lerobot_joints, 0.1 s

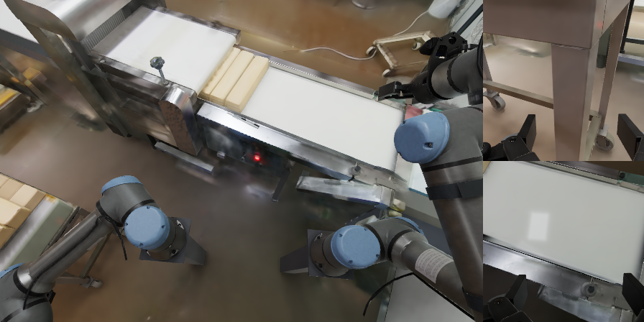R joints -73 -53 -112 -77 82 15, 368 -371 427, 49 0 -87, -1 -100 -1, 88. L joints 47 -190 -34 -106 42 156, -207 946 -360, 94 14 -32, 15 -99 1, 77. Camera -119 29 920, 46 2 -89, 9 -100 2
{"right_j1.pos": -73.0, "right_j2.pos": -52.9, "right_j3.pos": -112.0, "right_j4.pos": -76.6, "right_j5.pos": 81.9, "right_j6.pos": 15.0, "right_grip.pos": 100, "left_j1.pos": 47.1, "left_j2.pos": -190.3, "left_j3.pos": -34.4, "left_j4.pos": -106.3, "left_j5.pos": 42.2, "left_j6.pos": 156.5, "left_grip.pos": 87}

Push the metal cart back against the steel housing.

{"right_j1.pos": -73.0, "right_j2.pos": -52.9, "right_j3.pos": -112.0, "right_j4.pos": -76.6, "right_j5.pos": 81.9, "right_j6.pos": 15.0, "right_grip.pos": 100, "left_j1.pos": 46.5, "left_j2.pos": -190.2, "left_j3.pos": -35.2, "left_j4.pos": -105.7, "left_j5.pos": 41.8, "left_j6.pos": 156.8, "left_grip.pos": 80}
